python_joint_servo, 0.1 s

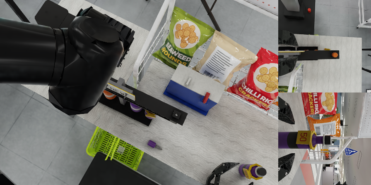R joints 9 -36 51 -90 -15 -38 -80, 347 -309 62, 86 -50 -3, -50 -86 0, 73. L joints 18 156 38 -124 -106 -55 52, 364 231 347, 0 25 -97, 100 1 0, 24. Camera 208 27 975, 23 12 -96, 46 -89 0
right.servo_j([0.164, -0.628, 0.893, -1.569, -0.269, -0.662, -1.393])
right.gripper.move(0.073)
left.servo_j([0.316, 2.728, 0.667, -2.163, -1.850, -0.969, 0.910])
left.gripper.move(0.024)

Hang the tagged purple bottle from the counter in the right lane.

right.servo_j([0.150, -0.627, 0.866, -1.550, -0.306, -0.661, -1.356])
right.gripper.move(0.070)
left.gripper.move(0.025)
